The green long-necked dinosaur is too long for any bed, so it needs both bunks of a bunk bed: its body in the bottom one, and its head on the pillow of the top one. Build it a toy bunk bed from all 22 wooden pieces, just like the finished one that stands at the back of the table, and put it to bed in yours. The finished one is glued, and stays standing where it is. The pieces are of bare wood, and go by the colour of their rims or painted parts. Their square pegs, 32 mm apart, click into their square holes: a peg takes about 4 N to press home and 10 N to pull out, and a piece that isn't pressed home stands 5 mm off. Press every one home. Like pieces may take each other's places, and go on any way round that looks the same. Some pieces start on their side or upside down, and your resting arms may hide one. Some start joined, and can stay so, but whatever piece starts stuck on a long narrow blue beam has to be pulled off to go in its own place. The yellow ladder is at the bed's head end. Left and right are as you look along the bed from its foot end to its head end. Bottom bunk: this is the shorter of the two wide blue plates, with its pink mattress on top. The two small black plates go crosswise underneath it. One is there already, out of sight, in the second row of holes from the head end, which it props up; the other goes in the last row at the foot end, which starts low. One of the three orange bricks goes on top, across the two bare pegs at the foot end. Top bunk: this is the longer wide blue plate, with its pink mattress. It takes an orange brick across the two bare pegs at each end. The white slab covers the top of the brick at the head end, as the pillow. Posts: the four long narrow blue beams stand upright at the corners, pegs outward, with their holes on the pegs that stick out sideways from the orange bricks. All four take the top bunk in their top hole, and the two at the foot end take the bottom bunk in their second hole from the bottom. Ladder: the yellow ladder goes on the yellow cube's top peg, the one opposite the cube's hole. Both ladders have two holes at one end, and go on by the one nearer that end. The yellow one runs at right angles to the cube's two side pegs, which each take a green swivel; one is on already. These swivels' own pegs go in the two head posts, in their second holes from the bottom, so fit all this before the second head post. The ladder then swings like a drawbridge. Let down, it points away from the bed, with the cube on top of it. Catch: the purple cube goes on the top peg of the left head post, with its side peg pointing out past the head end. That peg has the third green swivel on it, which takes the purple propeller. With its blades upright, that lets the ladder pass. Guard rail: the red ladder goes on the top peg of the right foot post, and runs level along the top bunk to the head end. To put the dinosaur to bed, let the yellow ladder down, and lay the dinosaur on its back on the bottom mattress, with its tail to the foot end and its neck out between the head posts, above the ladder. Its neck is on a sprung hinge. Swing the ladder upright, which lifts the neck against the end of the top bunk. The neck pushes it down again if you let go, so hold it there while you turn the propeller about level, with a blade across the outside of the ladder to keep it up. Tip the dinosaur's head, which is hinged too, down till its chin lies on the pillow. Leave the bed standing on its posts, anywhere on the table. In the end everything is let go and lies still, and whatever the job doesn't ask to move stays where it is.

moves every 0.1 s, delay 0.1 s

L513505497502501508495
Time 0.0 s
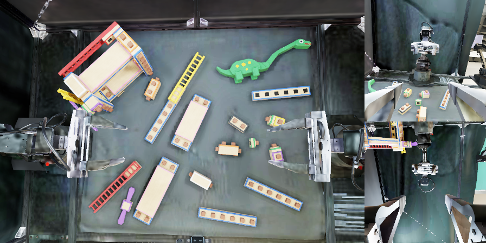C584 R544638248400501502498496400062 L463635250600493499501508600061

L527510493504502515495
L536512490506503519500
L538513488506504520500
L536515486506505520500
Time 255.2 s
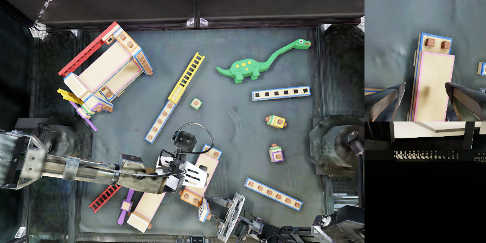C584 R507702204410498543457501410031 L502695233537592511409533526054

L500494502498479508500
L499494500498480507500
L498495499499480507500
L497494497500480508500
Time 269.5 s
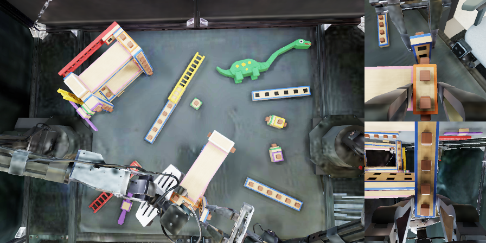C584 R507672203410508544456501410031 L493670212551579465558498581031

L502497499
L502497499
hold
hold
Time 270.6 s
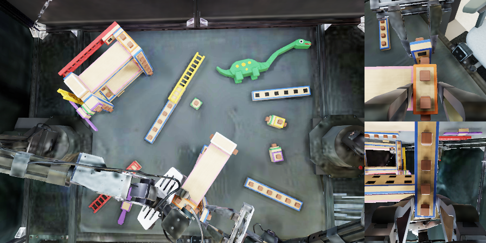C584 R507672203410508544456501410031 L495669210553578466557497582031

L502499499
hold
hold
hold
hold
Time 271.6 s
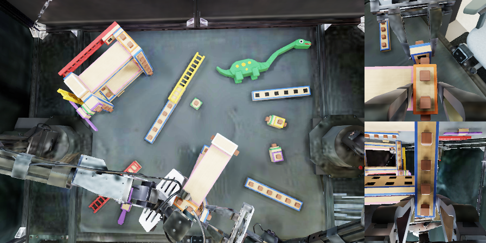C584 R507672203410508544456501410031 L496668210553578467556497583031

L508501500
L507502504
L506504506
R498499502 L505506507
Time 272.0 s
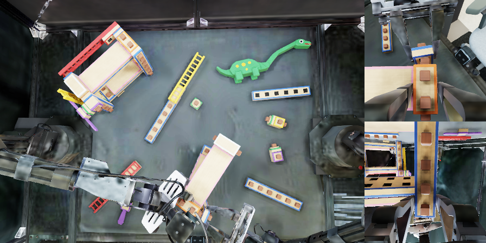C584 R507672203410508544456501410031 L497669210554578468556495582031

R498499502 L505506508
R499501502 L505507509
R498499502 L505507509
R498500502 L505508511
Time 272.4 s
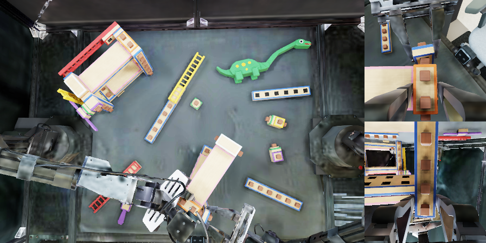C584 R508672203410508544456501410031 L498670210553578467558495582031

R498500502 L504506509500497500490
R498500502 L503504508500496500490
R498500502 L504503508501495501490
R498500502 L503503507501494502490
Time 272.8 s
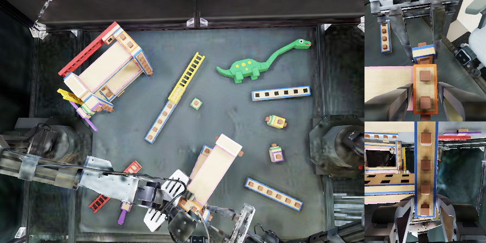C584 R508672203410508544456501410031 L498670209553578468556496583031

R498500502 L503503506502494502490
R498499502 L503501506502494502490
R498500502 L503502505503495502490
R498500502 L503501505504496502490
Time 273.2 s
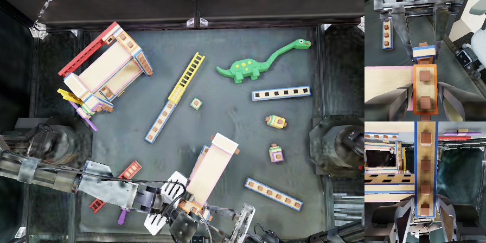C584 R508672203410508544456501410031 L498670209553580471551497586031

R498500502 L503500505505496502490
R498500502 L503500505505497502490
R498500502 L503499504505497501490
R498500502 L503499503505497501490
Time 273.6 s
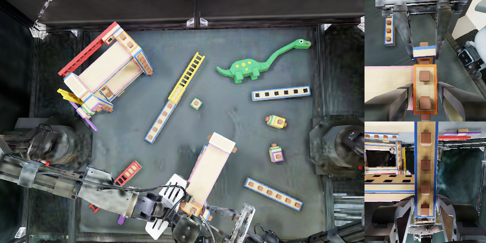C584 R508672203410508544456501410031 L497669208552582477547495588031

R498499502 L503499503503498502490
R498499502 L503498502501498503490
R498499502 L503498501500498504490
R498500502 L502498501499497505490
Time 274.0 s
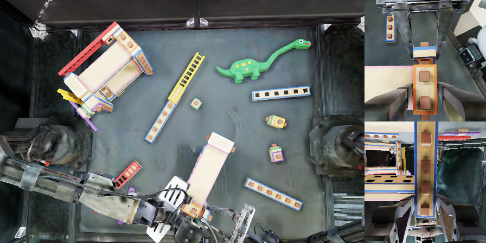C584 R507672203410508544456501410031 L498669208549585479546495589031

R499500502 L502497501498497504490
R499499502 L501497500498497504490
R499499502 L501497500500497502490
R499499502 L501498498502498500490
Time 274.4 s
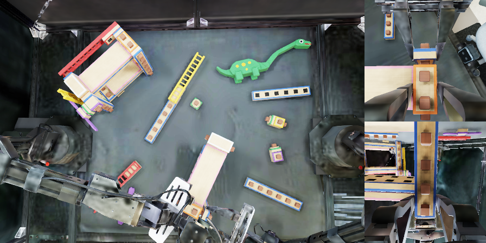C584 R507672203410508543456501410031 L498669208545587480544498590031

R499500502 L501498499
hold
R499500502 L501498500
L501497500
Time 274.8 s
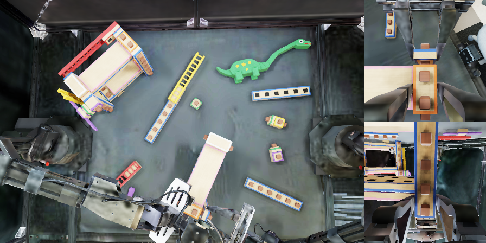C584 R507672203410508543456501410031 L498668208546587482543497590031

L501498500
R499499502 L501498500
L501498500
L501498500
R496501511500503500490 L507497498
R493503519501505499490 L512497496500499499490
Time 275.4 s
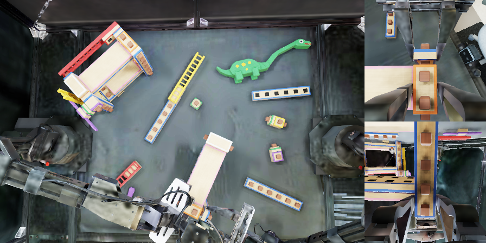C584 R507672203410508543456501410031 L498668208545587482543496590031

R491502523501506499490 L513496495500497498490
R489502526501507499490 L511496495499496497490
R490502526501506499490 L509497496500499498490
R490502526501506499490 L509496498500502500490
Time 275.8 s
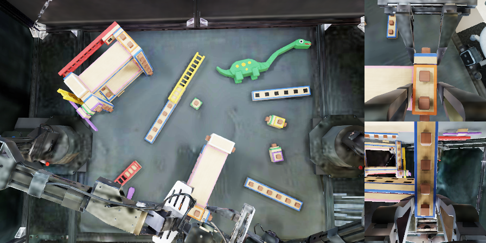C584 R508672203410508543456501410031 L499668207545588484541495591031

R489501526501506499490 L509497498499504498490
R489501526500506499490 L509497498498505495490
R489501526500506499490 L508497498497502493490
R489501526500506499490 L507498497496498492490
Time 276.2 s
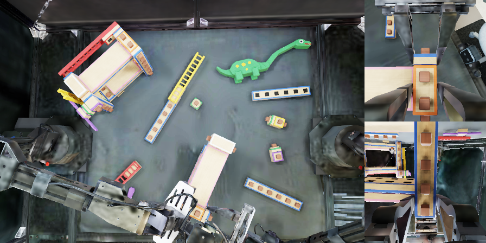C584 R508672203410508544456501410031 L500668207544588483543496590031

R489502526501506499490 L508497498497497494490
R489502526501506499490 L507497498499497498490
R489502526501506499490 L507497497
R489502526501506499490 L507497498499500498490
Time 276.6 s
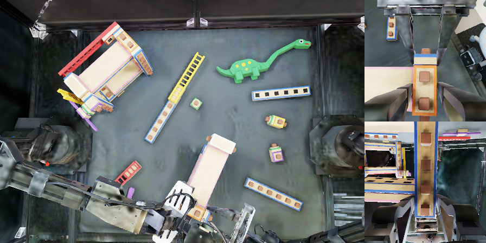C584 R508672203410509543456501410031 L500668207546587484542495591031

R492502519501505499490 L504498499499501499490
R494502514501504499490 L502499499
R496503511501503499490 L500500500500501500490
R496503511
R497503508501502499490 L499500500
R498504505 L498500500500500501490
R499504502501501499490 L497502500
R500503500501500499490 L496501501500501502490
R502504498 L495501501
R503504496500499498490 L494502501
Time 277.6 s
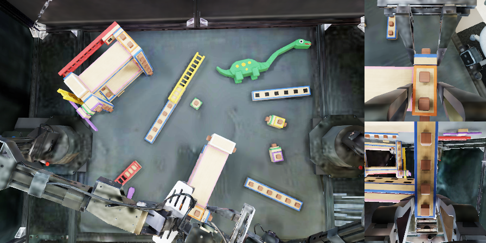C584 R507672203410508544456501410031 L500668207545588484542495591031

R502503496 L495502501
R502504495 L495502501
R503504496 L495503501
R503504496 L495503501
R503504496 L495502501
R503504496 L495502501
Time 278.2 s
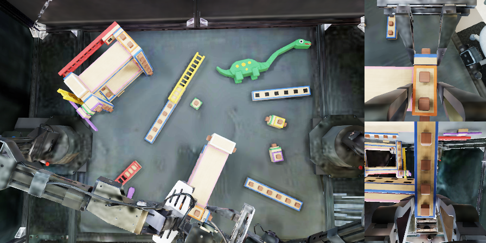C584 R507672203410508544456501410031 L500668207545588483542495591031

R503504496 L495502501
R503504495 L496501501
R503504496 L497502501
R503504496 L497502500
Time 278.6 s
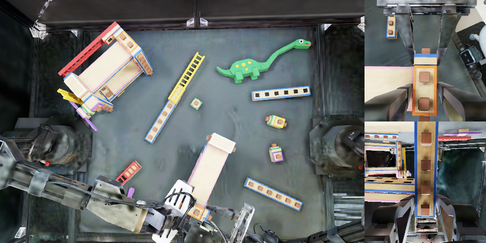C584 R507672203411509544456501410031 L499668207545588483542496591031

R502501498501500499490 L499501500
R501499500501500500490 L501500499
R501500500501500500524
R501500499501500500524
R502500498501500500520
R501496496 L501500498
R502496495 L502501498
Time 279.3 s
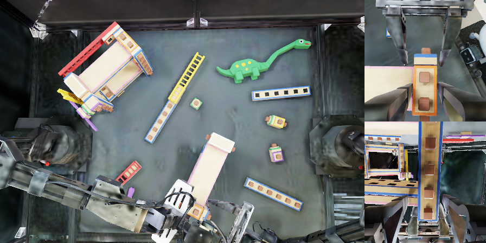C584 R507673205411510545455502411053 L499668208544588484542496591031

R501495494 L502501499
R501495495 L502500499
R509495490
R517495486
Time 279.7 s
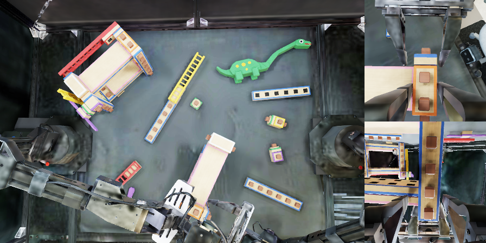C584 R508673204411509545455502411053 L499668207544588484542496591031

R526495482
R531493483
R537491492497496503500
R540490501495493505500
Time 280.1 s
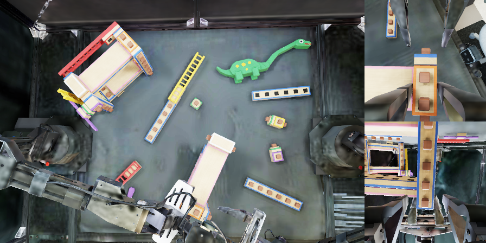C584 R516672200411508544456503410053 L499668207544588484542496591031

R530491505495494505500
R516494502492491505500
R507498500489487504500
R499500492486484501500
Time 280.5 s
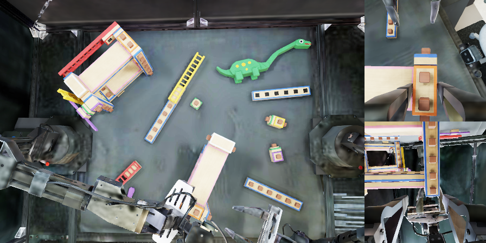C584 R525670200406506535465494407053 L499668207544588483542496591031

R494501486485483499500
R491503481485483497500
R490504478485483496500
R491503475485484494500
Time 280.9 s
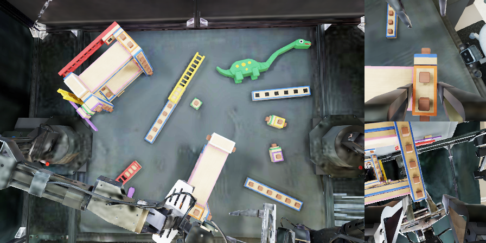C584 R524671195402512513484476404053 L499668207544588483542496591031

R492503474486484493500
R495503473486484492500
R496503473487484491500
R499503475488484489500
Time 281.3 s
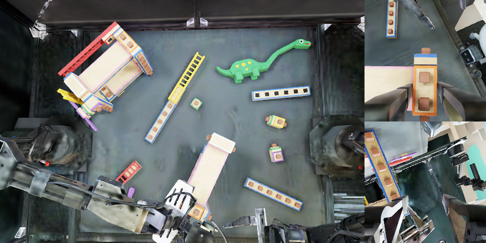C584 R522673184404524488501459409053 L499668207544588483542496591031

R500503476489484489500
R504504477490484487500
R506505480491485486500
R510505484493486484500
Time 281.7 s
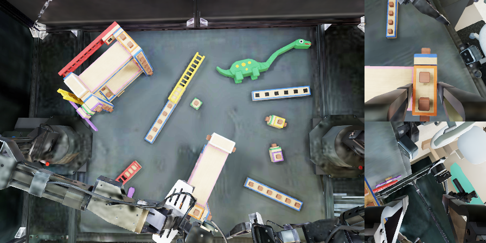C584 R524676177411535469509448415053 L499668207544588483542496591031

R512506487495487483500
R514507493497489482500
R515508498498490481500
R516510506501493480500
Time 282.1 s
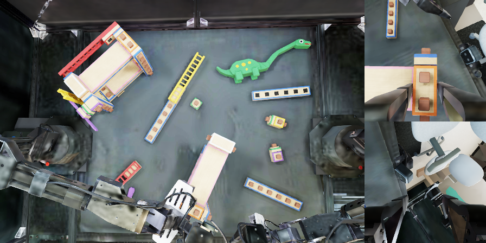C584 R529680174427552455509442419053 L499668207544588483542496590031

R517511513504495480500
R515508513504496484500
R510505514505500488500
R510505520508500488500
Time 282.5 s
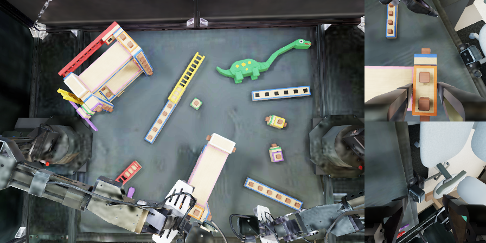C584 R536686179446570454498444417053 L499668207544588483542496590031

R512507528511501487500
R513507535512503485500
R507503525508503490500
R506501526508504491500
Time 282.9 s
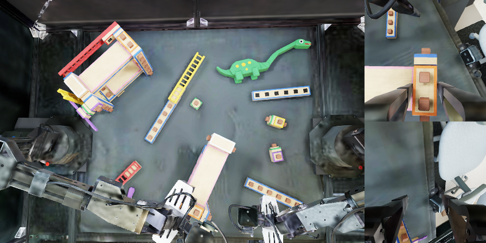C584 R541690188457583464490456411053 L499668207544588483542496590031

R508501531509507490500
R506500526508506491500
R505499530509507491500
R507499533510508490500
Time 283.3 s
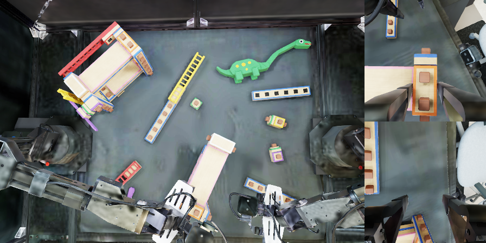C584 R545692197466591476480468407053 L499668207544588483542496590031

R505498528508507493500
R504497528508508492500
R504497528509508491500
R503497525508508492500
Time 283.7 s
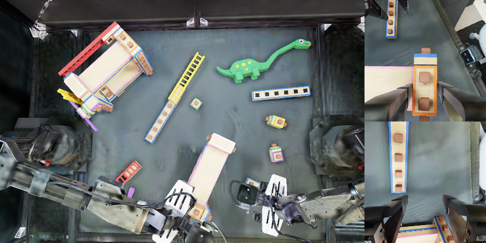C584 R548693209476597491468484407053 L499668207544588483542496590031

R501498522507507489500
R500500518506507486500
R499500513504505488500
R498504507502503491500
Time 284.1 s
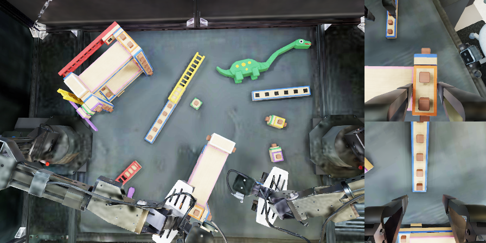C584 R549693216489599501460497408053 L499668207544588483542496590031

R497507502501502493500
R497508500500502494500
R497507500499502495500
R497507500499502496500
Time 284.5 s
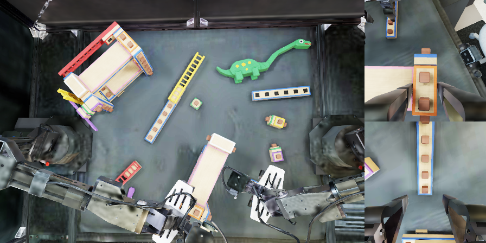C584 R549696217497600503459501409053 L499668207544588483542496590031

R497508501500501496500
R497507500500501496500
R497503499499501497500
R497501499
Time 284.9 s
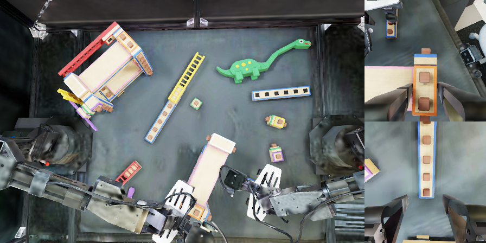C584 R549698218501600503459503409053 L499668207544588483542496590031

R497499499
R497499499
R497498499
R497498499
